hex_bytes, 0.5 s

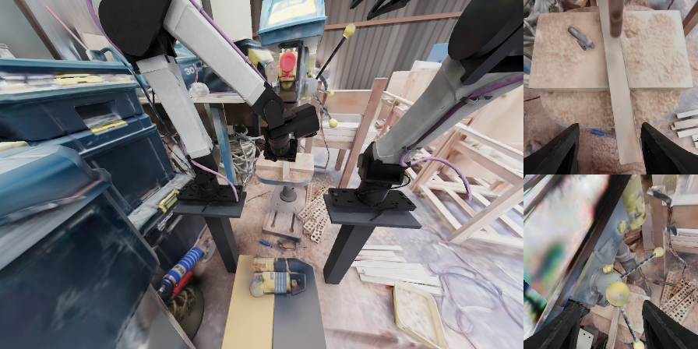R 252 -109 519, -30 49 81, 92 36 13, 49. L 61 266 479, 15 75 64, 97 2 -25, 50. Camera 376, -3 58 82, 100 6 0

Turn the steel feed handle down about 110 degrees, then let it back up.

7E27D67ED80980A7EC71D800800800800800800704
